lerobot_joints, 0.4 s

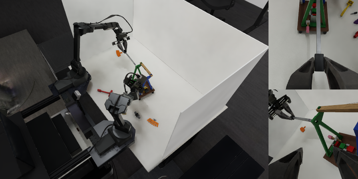R joints 29 -13 66 148 38 -126, 276 -54 234, 61 73 -31, 51 -66 -55, 54. L joints 11 18 6 -43 85 119, 396 230 218, -10 -70 -71, -99 13 1, 15. Camera -222 -696 1231, 36 46 -81, 79 -61 0
{"right_j1.pos": 28.8, "right_j2.pos": -12.8, "right_j3.pos": 65.6, "right_j4.pos": 148.3, "right_j5.pos": 37.9, "right_j6.pos": -126.1, "right_grip.pos": 81, "left_j1.pos": 10.6, "left_j2.pos": 18.2, "left_j3.pos": 6.2, "left_j4.pos": -42.6, "left_j5.pos": 85.1, "left_j6.pos": 119.2, "left_grip.pos": 23}

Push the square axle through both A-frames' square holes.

{"right_j1.pos": 28.8, "right_j2.pos": -12.8, "right_j3.pos": 65.6, "right_j4.pos": 148.3, "right_j5.pos": 37.9, "right_j6.pos": -126.1, "right_grip.pos": 81, "left_j1.pos": 9.5, "left_j2.pos": 17.9, "left_j3.pos": 6.7, "left_j4.pos": -43.0, "left_j5.pos": 84.4, "left_j6.pos": 118.8, "left_grip.pos": 0}
